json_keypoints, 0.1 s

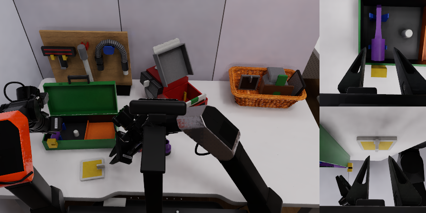R 158 162 60, -11 63 -77, -98 -18 0, 27. L 250 384 94, 53 4 -85, 9 -100 0, 39. Camera -385 -19 859, 70 2 -71, 3 -100 0
{"right": {"points": [171.9, 86.5, 152.7, 181.4, 166.1, 60.4, 135.3, 157.6, 60.2]}, "left": {"points": [186.6, 379.2, 195.1, 253.0, 354.8, 93.7, 247.8, 414.1, 93.5]}}

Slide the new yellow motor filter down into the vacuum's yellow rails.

{"right": {"points": [172.0, 86.9, 150.5, 182.7, 166.8, 58.4, 135.5, 158.3, 58.0]}, "left": {"points": [186.7, 379.5, 195.2, 252.9, 354.9, 93.7, 247.7, 414.6, 93.5]}}
